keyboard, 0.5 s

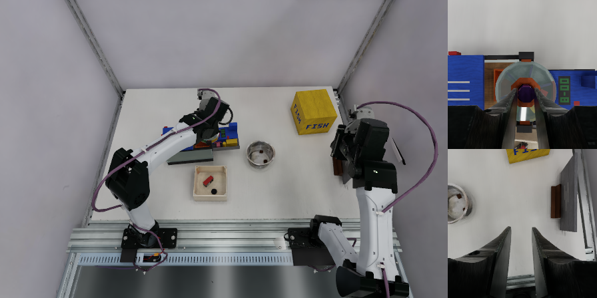R 353 677 415, 10 56 82, 99 0 -13, 23. L -75 783 569, -8 65 76, 99 0 10, 18. Camera 966, -2 86 51, 100 2 0

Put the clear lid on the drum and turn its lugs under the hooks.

L> a5 f1 s2 q12 j1 x18
